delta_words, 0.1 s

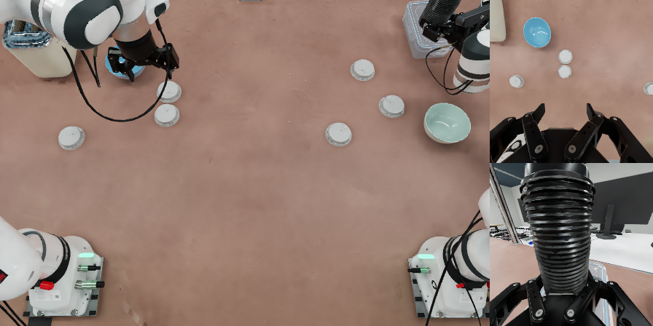R 613 926 880, -39 29 87, 91 0 40, 84. L -237 729 508, 0 100 0, 100 0 6, 88. Camera 1034, -1 93 36, 100 1 0

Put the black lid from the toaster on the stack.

R right 7 down 2 away 10 tipaway 1 cw 1 tipleft 1 close 11 L right 0 tipaway 0 open 1
